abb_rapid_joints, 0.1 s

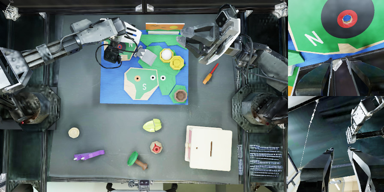R joints -43 -25 45 -47 -41 154, 182 -100 378, 23 96 16, -28 22 -93, 22. L joints 31 19 1 17 55 131, 306 69 103, 33 -11 -94, 32 95 0, 20. Camera 6 -14 861, 5 2 -100, 0 -100 -2
T_ROB_R: MoveAbsJ [-43.2,-25.1,44.6,-46.8,-41.2,153.9], vmax, fine, tool0;
T_ROB_R: g_MoveTo 21.6;
T_ROB_L: MoveAbsJ [31.1,19.5,0.6,16.6,54.7,131.4], vmax, fine, tool0;
T_ROB_L: g_MoveTo 19.5;

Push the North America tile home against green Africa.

T_ROB_R: g_MoveTo 21.4;
T_ROB_L: MoveAbsJ [31.0,19.2,1.0,16.4,54.5,131.3], vmax, fine, tool0;
T_ROB_L: g_MoveTo 19.1;
